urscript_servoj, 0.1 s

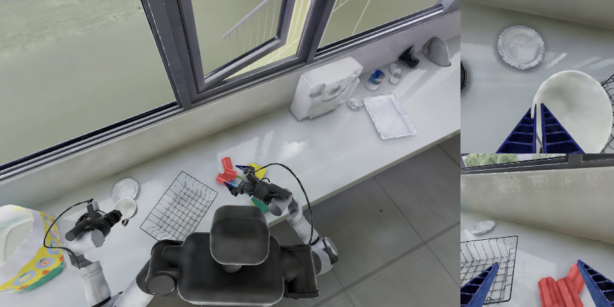R joints -15 -35 22 -125 -59 38 -108, 404 11 242, 55 81 -21, 82 -57 -7, 103. L joints 38 43 59 -117 80 73 84, 220 553 204, 62 6 -78, 42 -87 26, 8. Camera -9 -16 1326, 44 3 -90, 2 -100 -2
servoj([-0.2600, -0.6135, 0.3780, -2.1787, -1.0344, 0.6633, -1.8888]) # right
rq_move(0) # right
servoj([0.6619, 0.7473, 1.0220, -2.0444, 1.3981, 1.2709, 1.4598]) # left
rq_move(235) # left

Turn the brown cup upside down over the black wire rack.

servoj([-0.4050, -0.6102, 0.4950, -2.1134, -1.2128, 0.6879, -2.0105]) # right
servoj([0.6412, 0.7999, 1.0172, -2.1396, 1.5108, 1.3284, 1.4984]) # left
rq_move(255) # left
